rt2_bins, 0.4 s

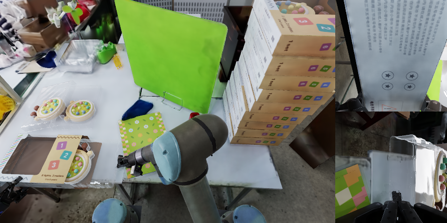R 267 314 34, -1 77 -64, 0 64 77, 0. L 164 770 41, 88 -48 0, 0 0 100, 77. Camera -131 14 997, 62 5 -78, 5 -100 -2

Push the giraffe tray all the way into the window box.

0 128 147 128 128 128 128 255 128 128 128 128 128 128 148
